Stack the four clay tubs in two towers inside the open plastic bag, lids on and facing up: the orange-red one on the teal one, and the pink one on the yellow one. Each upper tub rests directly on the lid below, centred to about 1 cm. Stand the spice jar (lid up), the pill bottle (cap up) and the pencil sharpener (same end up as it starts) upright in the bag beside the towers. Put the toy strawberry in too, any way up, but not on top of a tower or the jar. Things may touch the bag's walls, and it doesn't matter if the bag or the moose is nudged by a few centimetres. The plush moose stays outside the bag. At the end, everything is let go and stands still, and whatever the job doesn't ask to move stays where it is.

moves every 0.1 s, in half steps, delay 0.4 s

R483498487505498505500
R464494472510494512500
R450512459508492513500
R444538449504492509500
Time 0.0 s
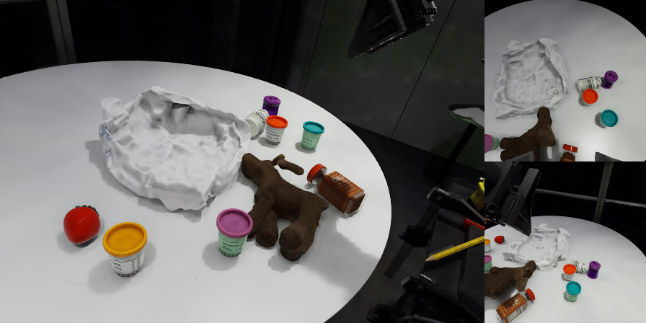C534 R548523368442567546563502577073

R447560455499496504500
R447566455498496502500
R443562456500496502500
R438562453501496504500
R453556468
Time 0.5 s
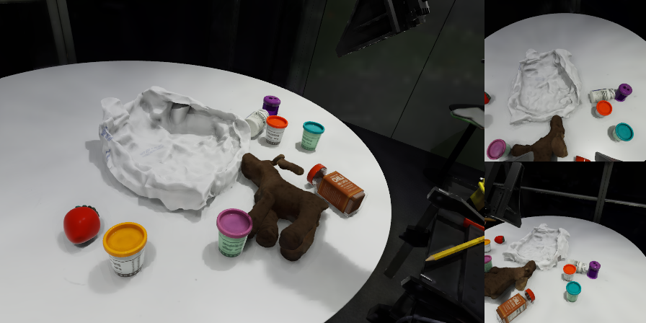C534 R540523361434560544557502582073

R455558466500500502500
R453558464500500502500
R444564449503496504500
R456562459
R459560463500498500500
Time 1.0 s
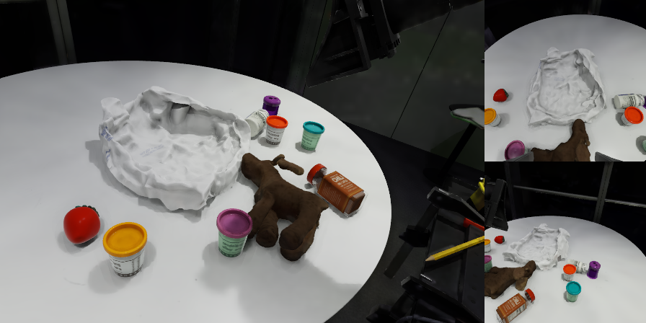C534 R530529351429558540551503586073

R454556462502498502500
R446562451503494504500
R460562459
R460562461502496502500
R456560459503498504500
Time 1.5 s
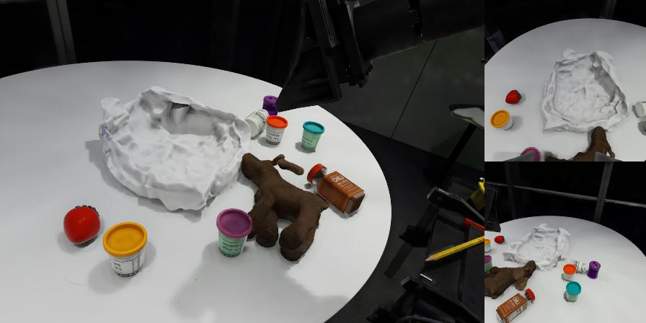C534 R520535342424553538546503588073

R447564447503494504500
R461562456
R460554459502496502500
R454546460503498506500
R441546448503494507500
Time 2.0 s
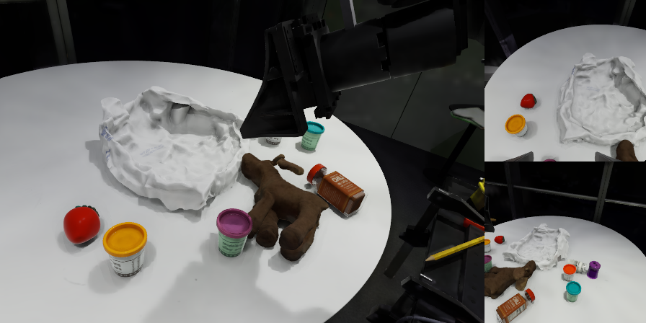C534 R509541332419548534540503591073

R454538460501496506500
R450530461501496508500
R443524458502496512500
R438530449504494511500
R450536452503494507500
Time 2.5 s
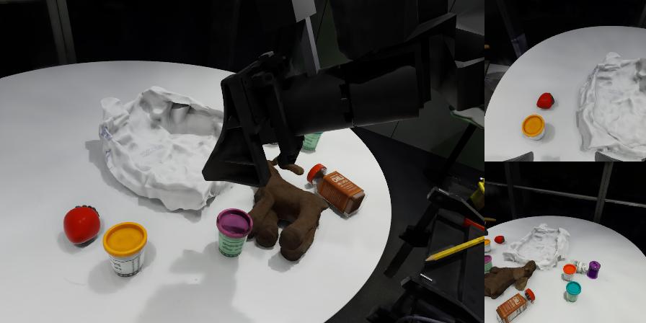C534 R500550322416546530534502594073

R462542472502496502500
R470542491502498500500
R475542499
R482544499504498497500
R486542501503498495500
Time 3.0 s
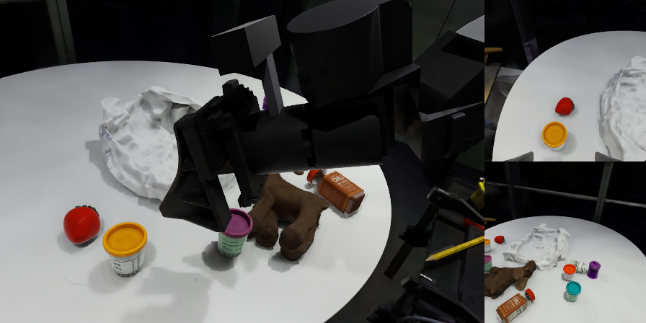C534 R491554314413542526530503595073

R488538500505496495500
R487536498503496495500
R489536498503496495500
R489540498503496493500
R491538498503496493500
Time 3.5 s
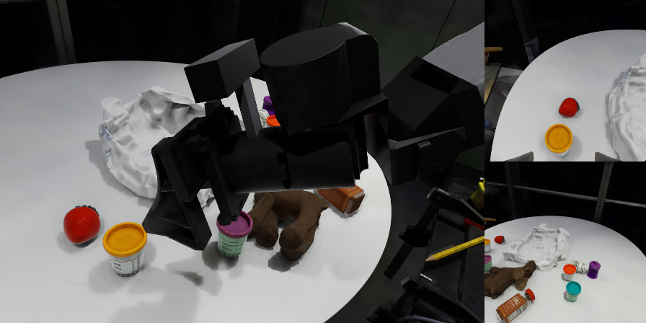C534 R487559313412541525529503596073

R495534497503496493500
R497530496503496495500
R498526498503496495500
R500528498503496495500
R502530498503496493500
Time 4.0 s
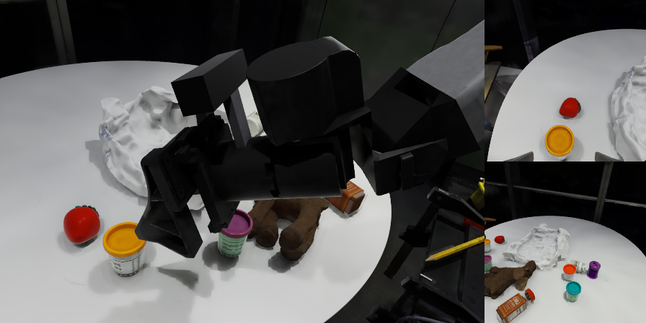C534 R485562313412541525529502596073

R502530498501496494500
R504528497501498494500
R502518498
R502508500
hold
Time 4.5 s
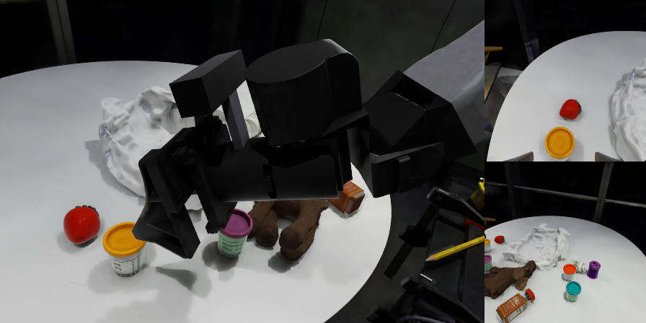C534 R484562313412540525528501596073

hold
hold
hold
R486518499
R469534498
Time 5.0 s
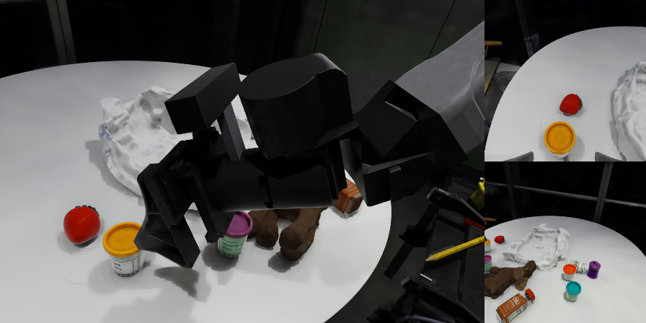C534 R484565312413542525527500596073

R469532498
R468528504
R467514508
R459508512
R466510513
R475506509
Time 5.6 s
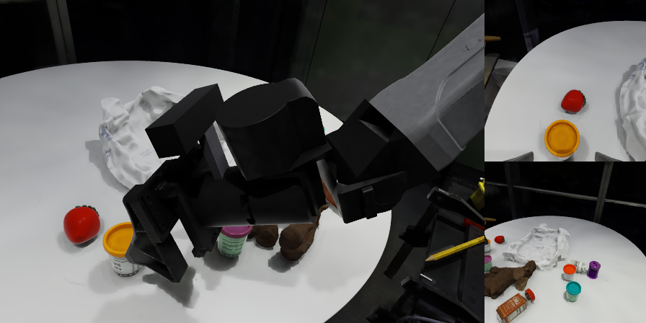C534 R482572312414544525527499596073

R479504506
R478502502
R476502502
R478504504
R480506504
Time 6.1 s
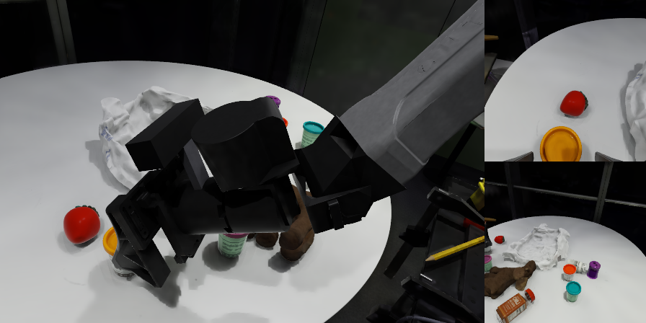C534 R477576313413544525527500596073

R485504505
R487500505
R491496504
R491494504
R491492504
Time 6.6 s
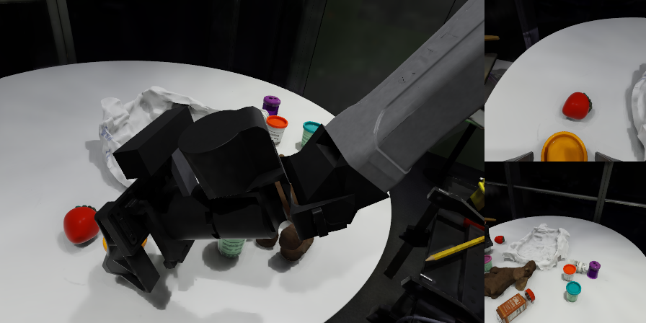C534 R474578313413543524527500596073

R491492504
R495494505
R497498505
R500502502
hold
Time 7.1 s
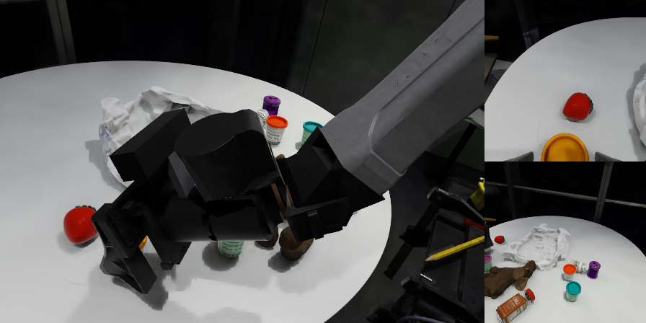C534 R474578313413543524527500596073

hold
hold
R500502498500498498460
R502502498500500498460
R502502498500500498460
R502504500502500498460
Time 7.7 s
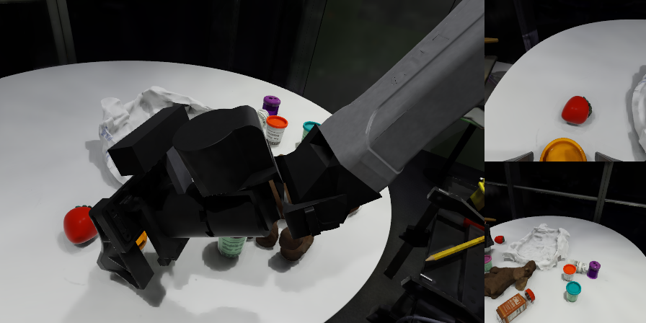C534 R473578314413542525527500596073

R502502500502500498460
R502502500500500498460
R494456499499502506490
R484408499501502514490
R488372510499512514490
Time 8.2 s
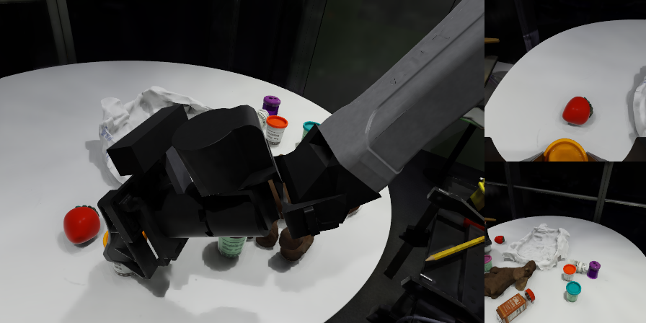C534 R473578314412542524527501596047

R492340522499522514490
R494354523499522514490
R501380547496528513490
R513424571495532507490
R523454589496534499490
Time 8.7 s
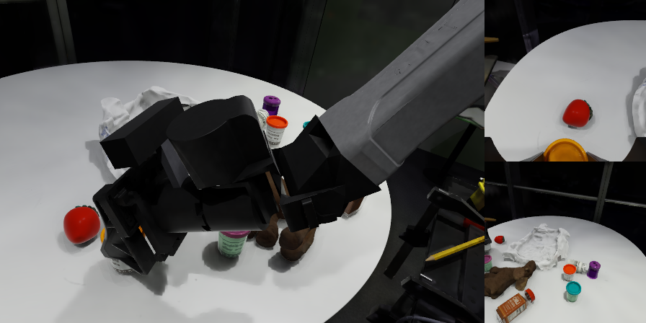C534 R472574314413543525528500596047

R522458583496532499490
R516462587498532500490
R511468579498532502490
R512482585498532500490
R509486559498524500490
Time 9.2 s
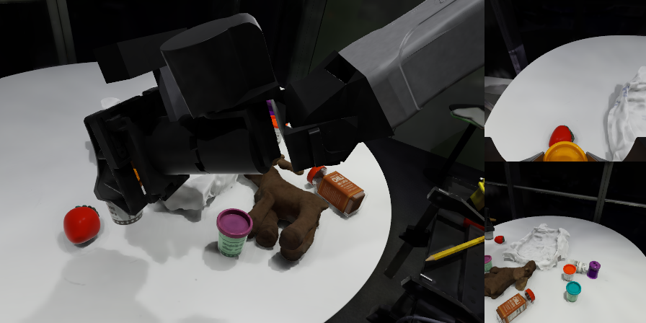C534 R471560323416540537540501591047

R513494571498528498490
R515500581498530498490
R513504591498534498490
R514504577498530498490
R515502579498530498490
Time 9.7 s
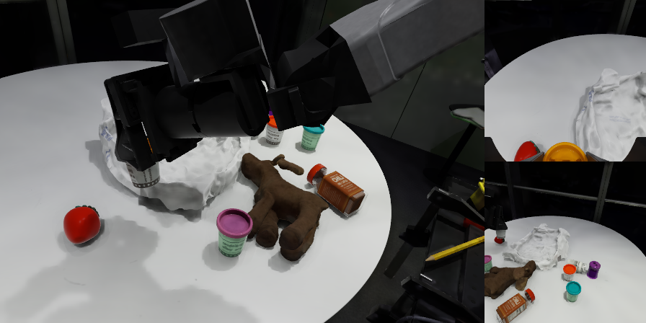C534 R472557337423541549554501584047

R515500579498532500490
R513498589498534500490
R514500575498528500490
R517504582500530500490
R518506584500532500490
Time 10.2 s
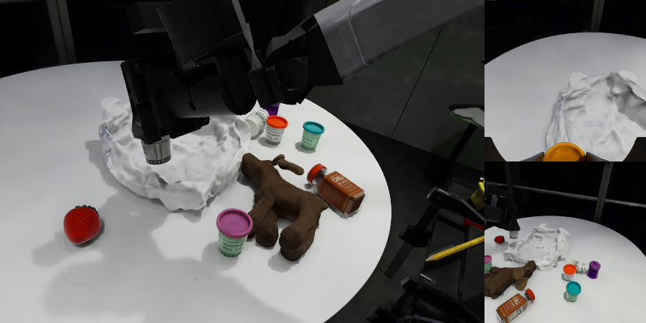C534 R473558352432542561567500575046

R515508589500534502490
R516506572500530500490
R518506576500530500490
R517504580500532502490
R515506583500532502490
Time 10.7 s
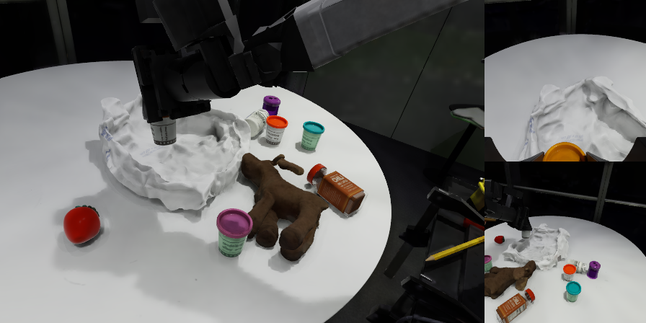C534 R473558367442542570578500563046

R518508574500530502490
R516522554500524498490
R510532533500518498490
R506536519500514498490
R505534513500512498490
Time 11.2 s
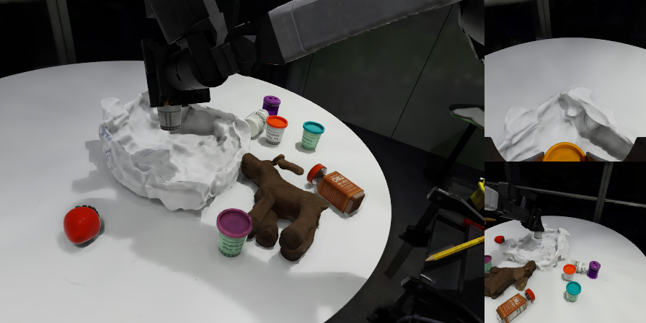C534 R474560383454541579587501550046

R505524513500512500490
R503512514500512502490
R502506512501512504490
R500506512501510504490
R502510512500510502490
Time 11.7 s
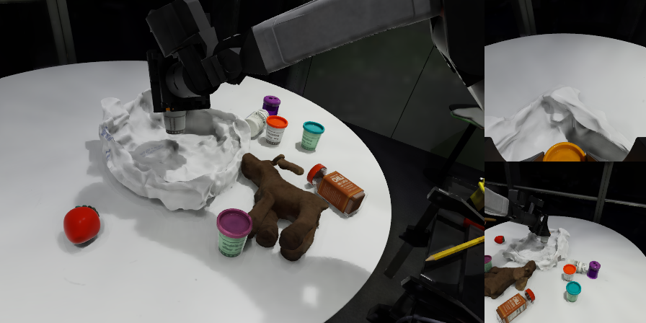C534 R475566389461542582590499543046

R504512511500510500490
R508508509500508500490
R510504508500508500490
R510498508500508502490
R510498508500508502490
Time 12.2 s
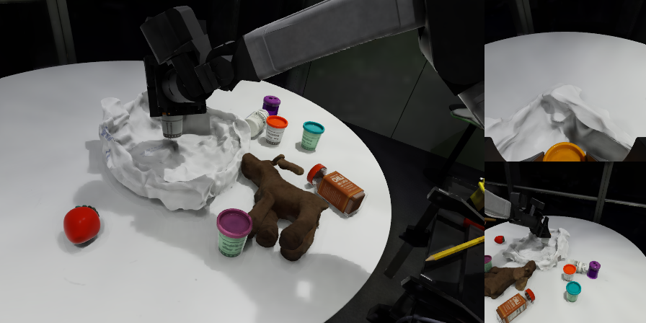C534 R474569390462542583591500542046

R509498506500508502490
R510498508500508502490
R507498507500506502490
R505498505
R503498504
hold
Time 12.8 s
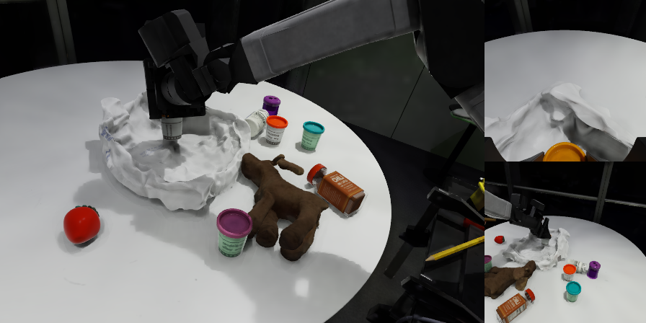C534 R474570390464542583592499540046

hold
hold
hold
R483510497
R468518494
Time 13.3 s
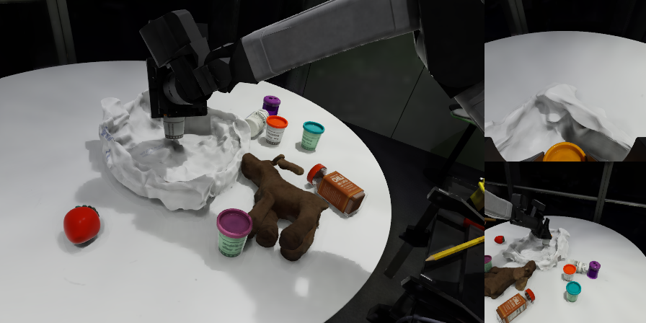C534 R475570391466542584593500538046

R460526491
R478526492
R484528491500498498490
R482522493500496502490
R475516495503496506490
R475510495503496507490
R481504495503498506490
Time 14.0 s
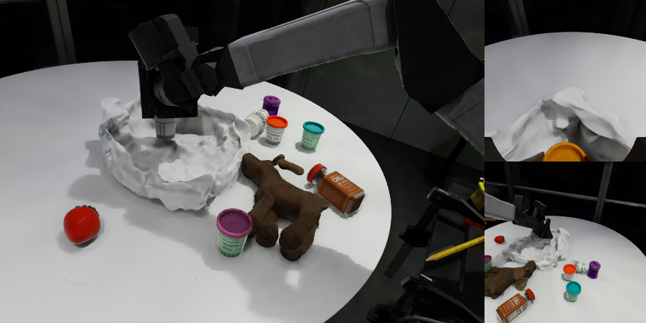C534 R470572393466541585593501537046

R487500496501498504490
R493504497500498502490
R500508498500498498490
R500510498
R499510496
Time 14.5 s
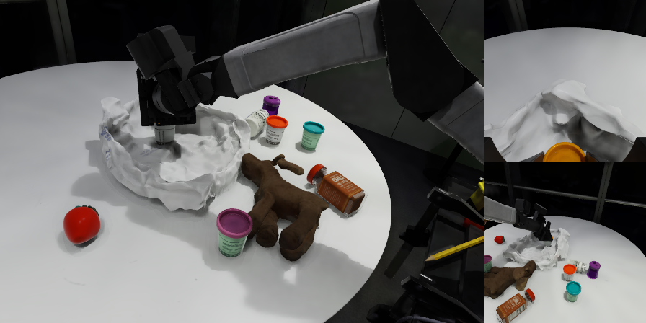C534 R470576393466542585593500537046

R499510494
R499508492
R499510492
R499510492
R499510496
R499508496
R500508498
R500508498
R500508498
R500508498
R500508498
R500506498
R500508498
R500506498
R500506498
R500506498
R500506498
R500506498
R500506498
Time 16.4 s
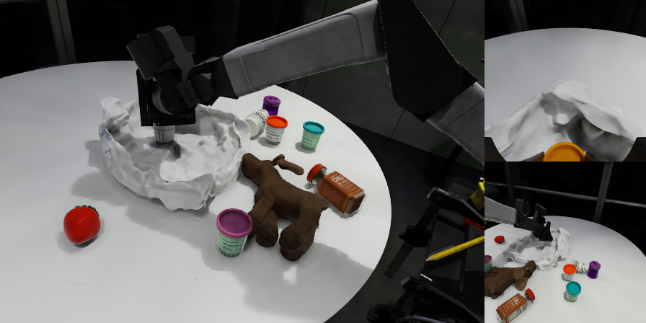C534 R469576393466541585593500537046

R500506498
R500506498
R500504498
R502504498
R502504498
R502504498500500498517
R502504500500500498517
R502504498500500498516
hold
R500488500
R498482502
R498482502
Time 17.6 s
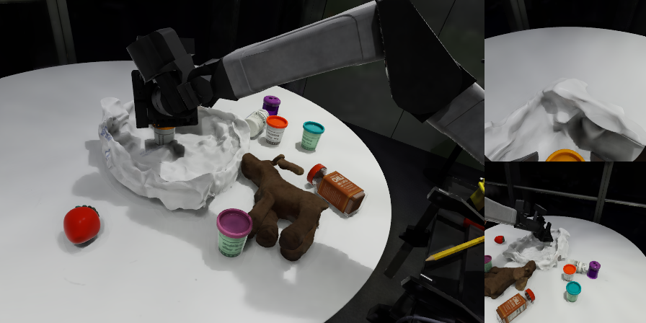C534 R469577393466542584593500538063

R498482502
R495440497504502509500
R492398491505502517500
R497382464504498520500
R503366438504492520500
R508366423501486518511
R507378419499480518511
R510394423497474515507
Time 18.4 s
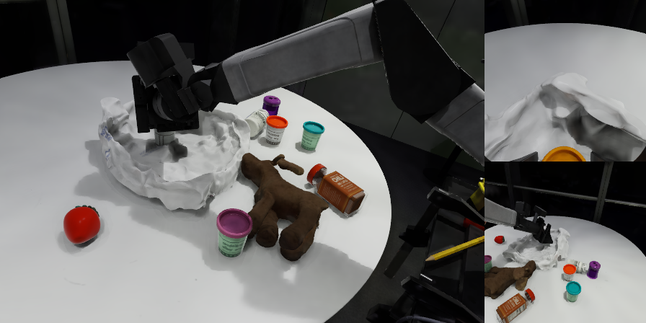C534 R470578392466543584592499538062

R505418448499480514500
R504432446498478509500
R506440436497476505500
R515446418494472499500
R508444433496476503500
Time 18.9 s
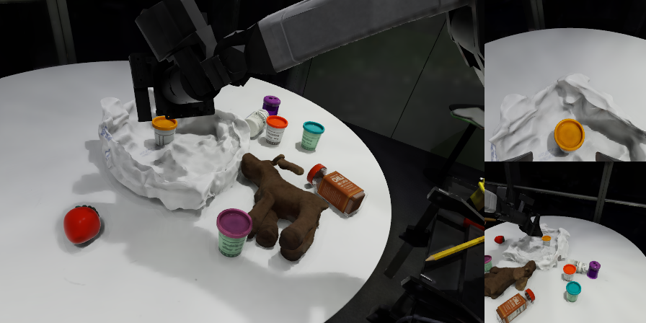C534 R475565378458544579588500547074

R503444430496476503500
R503452426496474501500
R507458415494472499500
R506462426496476499500
R500464423496474499500
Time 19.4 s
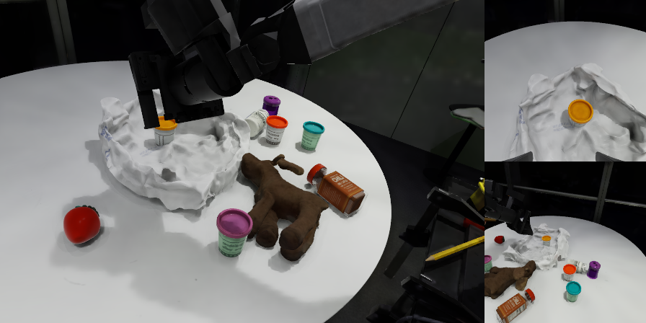C534 R478560364448549570581500559074

R496466421496474499500
R494470414493472497500
R497472429493476497500
R491486430495476497500
R486498435495478495500
